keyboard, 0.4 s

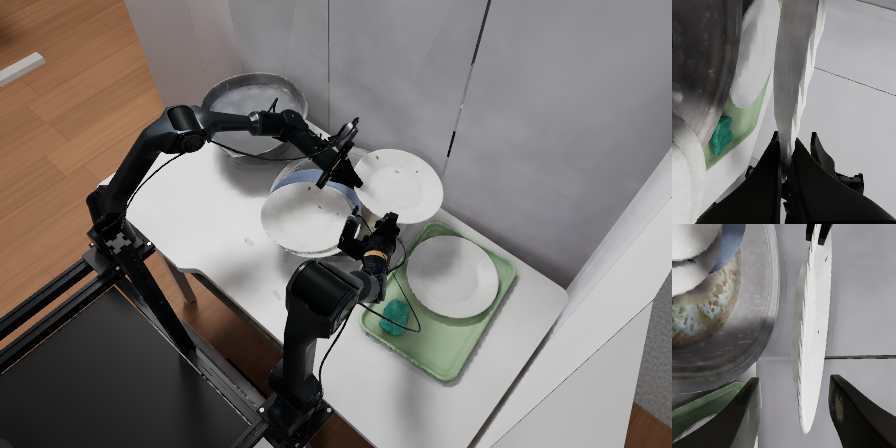R 115 1025 679, 24 34 91, 27 -92 28, 41. L 49 1017 793, 76 35 -55, 45 -89 6, 5. Camera 1198, 0 83 55, 100 0 0

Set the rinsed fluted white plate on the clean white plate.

R> d4 f4 w12 x1 L> d1 s1 x5
